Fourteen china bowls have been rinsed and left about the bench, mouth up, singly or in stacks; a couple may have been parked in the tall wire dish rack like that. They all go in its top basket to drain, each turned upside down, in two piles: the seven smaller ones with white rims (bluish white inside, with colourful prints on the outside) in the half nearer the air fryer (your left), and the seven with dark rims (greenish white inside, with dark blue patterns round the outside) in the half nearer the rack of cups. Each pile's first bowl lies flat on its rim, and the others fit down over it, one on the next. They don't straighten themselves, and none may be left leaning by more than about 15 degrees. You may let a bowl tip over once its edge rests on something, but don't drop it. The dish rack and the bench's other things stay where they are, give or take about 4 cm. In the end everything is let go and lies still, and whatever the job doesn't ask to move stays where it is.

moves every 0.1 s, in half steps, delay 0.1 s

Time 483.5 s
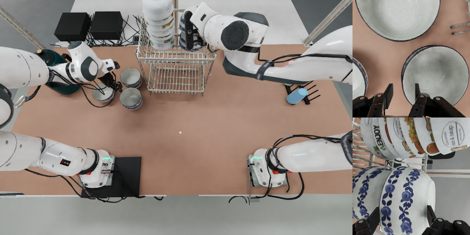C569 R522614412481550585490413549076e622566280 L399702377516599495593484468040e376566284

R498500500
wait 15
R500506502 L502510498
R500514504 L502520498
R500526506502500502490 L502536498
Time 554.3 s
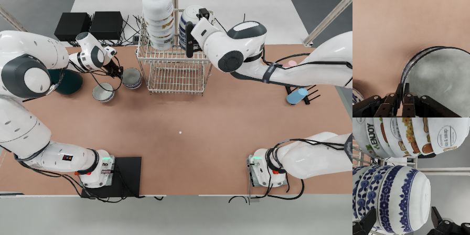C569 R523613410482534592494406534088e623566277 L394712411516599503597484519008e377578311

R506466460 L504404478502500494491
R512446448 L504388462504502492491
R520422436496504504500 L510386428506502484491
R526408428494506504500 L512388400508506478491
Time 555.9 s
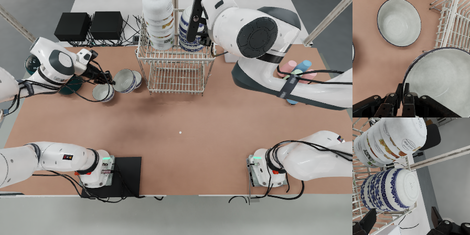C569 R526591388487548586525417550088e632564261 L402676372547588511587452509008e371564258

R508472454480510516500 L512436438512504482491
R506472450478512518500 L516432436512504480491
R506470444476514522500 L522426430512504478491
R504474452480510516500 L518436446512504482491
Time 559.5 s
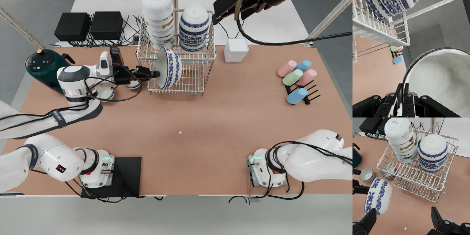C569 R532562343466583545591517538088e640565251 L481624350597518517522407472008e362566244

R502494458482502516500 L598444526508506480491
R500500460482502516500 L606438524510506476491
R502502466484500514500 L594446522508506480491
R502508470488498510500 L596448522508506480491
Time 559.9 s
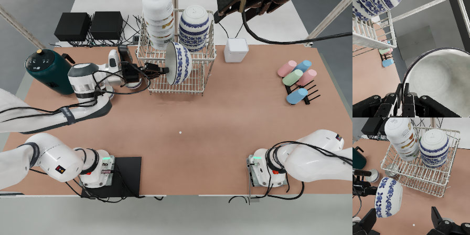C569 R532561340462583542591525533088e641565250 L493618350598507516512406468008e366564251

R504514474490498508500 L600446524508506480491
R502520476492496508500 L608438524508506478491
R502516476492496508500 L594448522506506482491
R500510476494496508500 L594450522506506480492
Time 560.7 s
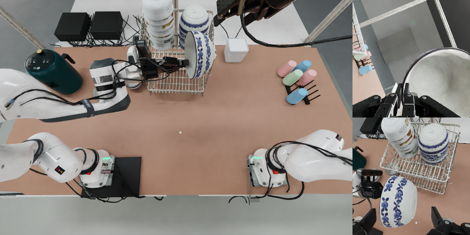C569 R532564340462583540591527531088e642566250 L512608351599491512497408462008e375563262

R502500478498494506500 L560466518504504488491
R502500484 L552468518502504488492
R502500492 L548470518502502490492
L548472516502502490492
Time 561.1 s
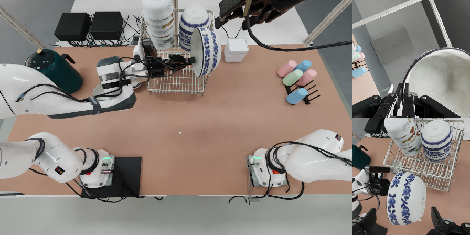C569 R532564337459583538590531531088e644566248 L517606351599488511493408460008e378563265

R496502504 L546472514502502490491
R496502506 L546474514502502490492
R496500504 L544474514502504490492
R496498504 L540476516502502492492
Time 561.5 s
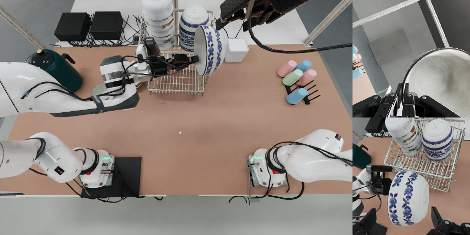C569 R532564337458583538589530533088e645566248 L520604351598485510490409459008e380563267

R496498504 L534478516502502492492
R496498504 L530480516500502494491
R496498504 L528482514500502494492
R496498504 L526482512500502494492
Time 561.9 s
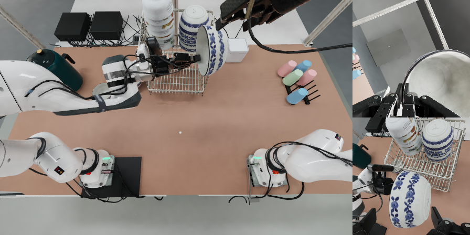C569 R532564337458583538589530533088e645566248 L522603352598484510489409459008e381564268

R496498504 L526484512500502494492
R496498504 L524486512
R496498504 L518492510
R496496502 L510498508
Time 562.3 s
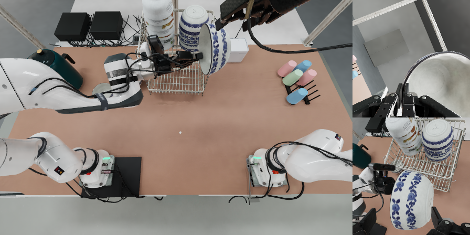C569 R532564337458583538589530533088e645566248 L524601353598482509487410459008e382564270

R498496502 L502500504
R498496500
L494498496
L494496496
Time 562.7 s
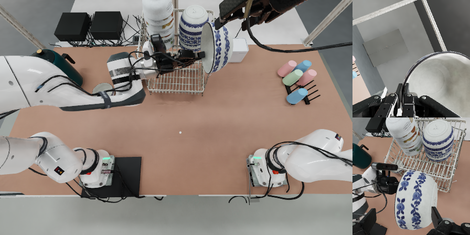C569 R532564337458583537589531533088e644566248 L526602354598481509487410459008e383564272

L494496496
L494496496
L494496496
R502508498 L494496496
R504516498498502500500 L494496496
R504526498 L494498496
R506536498496504502500 L494500496
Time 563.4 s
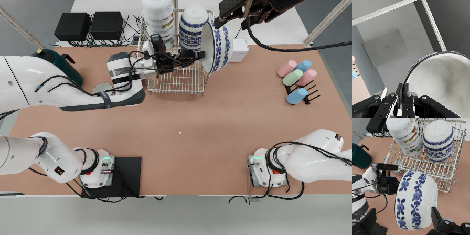C569 R532564337458583537589531533088e644566248 L526601354598481509486410459008e383564272

R506542500 L494502498
R506544504 L494504498
R510534502 L496504498
R512530502502504504500 L496504498
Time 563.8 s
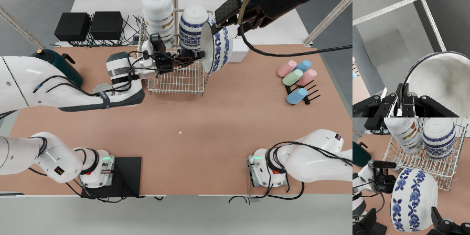C569 R530569338458584536590531532088e644566248 L525601353598481509487410459008e383564271

R514526502502504504500
R514524502502504504500
R516524500
R516524500
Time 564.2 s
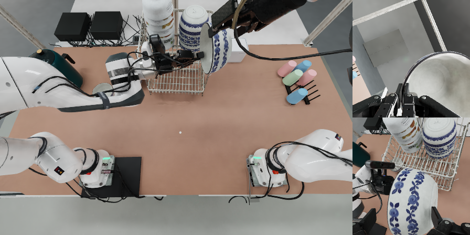C569 R530571339458584536589531532088e644566248 L525602353598482509487410459008e382564271

R518520500
R518520500
R518518500
R518514498
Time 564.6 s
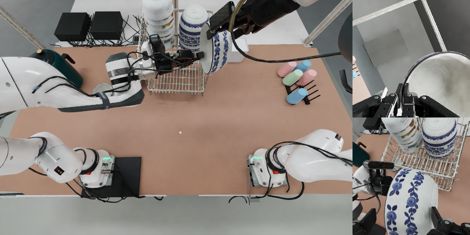C569 R529573340458584536590531532088e644566248 L525601353598481509487410459008e382564271

R520512496
R520508494
R520508494
R520508494
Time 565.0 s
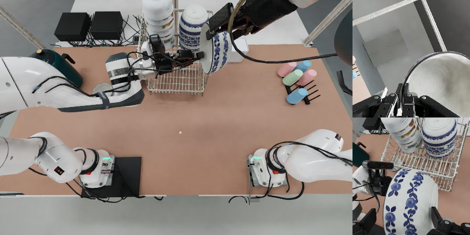C569 R529574340458583536589532532088e645566248 L525601353598481509487410459008e382564271

R520508494
R516510494
R510508496
R502506500
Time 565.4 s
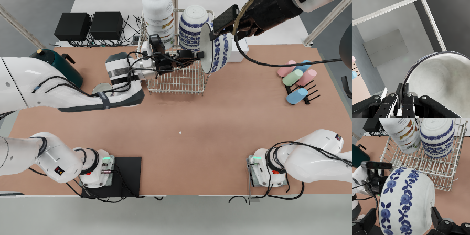C569 R532575339457582537589532531088e646567245 L525601353598481509487410459008e382564271

R496502502
R494500504
R494498504
R494498504
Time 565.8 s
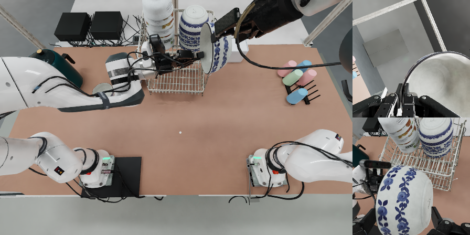C569 R532575339458582537590532531088e647567245 L525601353598481509487410459008e382564271

R494498504
R494498504
R494498504
R494498504
R494498504
R494496502
R494496502
R496496500
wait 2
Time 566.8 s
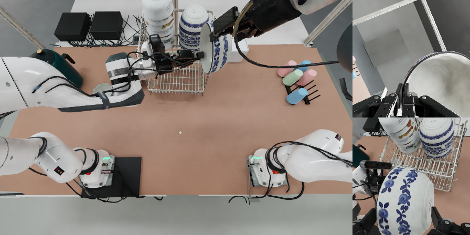C569 R531575340457582537589532531088e647567245 L525601353598481509487410459008e382564271

hold
hold
hold
R502502496500500500460
R502502498500500500460
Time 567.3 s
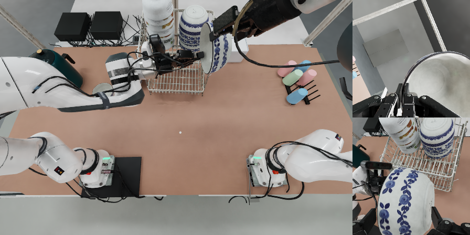C569 R531575340457582537589532531088e646567245 L525601353598481509487410459008e382564271

R502502498500500500460
R504502500500500498460
R504504500500500498460
R504502500500500498460
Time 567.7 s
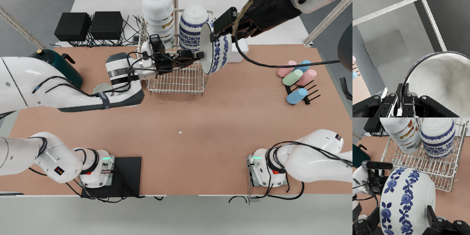C569 R531574340457582537589533531077e646567245 L525602353598482509487410459008e382564271

R504502500
R504502500
R504502500
R504502500
R504502500
R504502500
R504504500
R504504500
R504504500
R504504500
R504504502
R504504502
R504504502 L500498502500500500532
R504504502 L500498502500500500532
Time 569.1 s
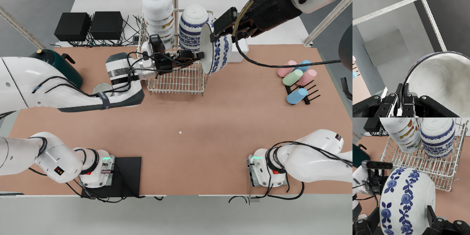C569 R531574339457582537589533531077e646567245 L525602353598482509487410459008e382564271

R504504502 L500498502500500500532
R500498504 L500506502502498502519
R496490506 L498514502502498504506
R494486506504502506490 L500518498
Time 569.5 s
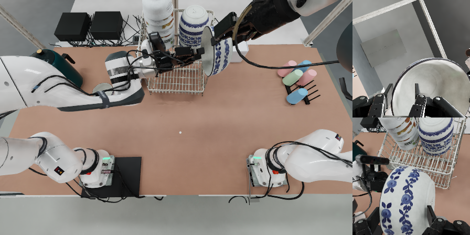C569 R532577339459584535590531531076e646567245 L525599353598480509485410459040e382564271

R494484506504502506490 L500518498
R494486506504502506490 L500518498
R496488504 L500518498
R498492500 L500516498
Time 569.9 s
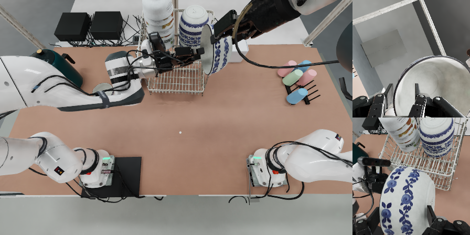C569 R532576340458583536589532532076e646567245 L525599354598480509485410459040e382564271

R500496498 L502512496
L502508496
R506498498 L490506496
R512500498 L476506496
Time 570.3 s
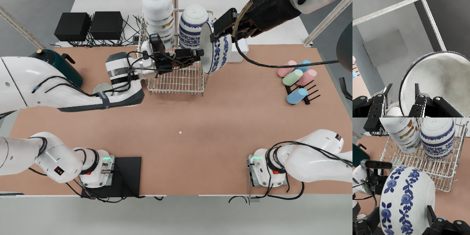C569 R531575340457582537589532532076e646567245 L525601353598481509487410459040e382564271

R524500498498500498490 L450510496
R536500496496498496490 L424510494
R548504492494492490490 L402512494500500502500
R558506486492486484490 L388516492500502506500
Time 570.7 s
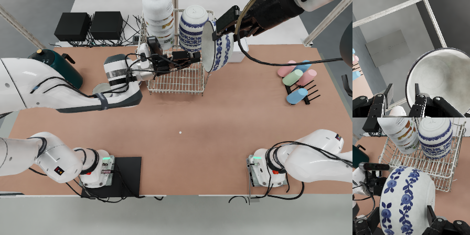C569 R534575341458583537590532530076e647567245 L519605354598483511489409459040e380564269

R554504484492484482490 L394514492498502506500
R552500482490480480490 L396518494494502510500
R548498482490476478490 L400524498492502512500
R548496484488474476490 L400530502490502516500
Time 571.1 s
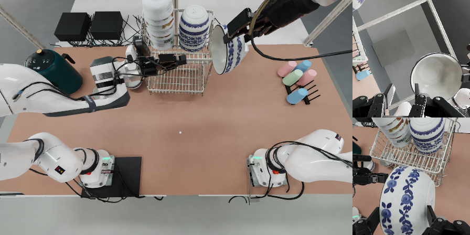C569 R544577340464588531591525535076e648567245 L506610355599489512495409459040e375563263

R530496488490478480490 L422520502490502512500
R522496496492476478490 L424524506490502514500
R516498500492474476490 L424530508490500518500
R518502502490472474490 L416538514488500522500
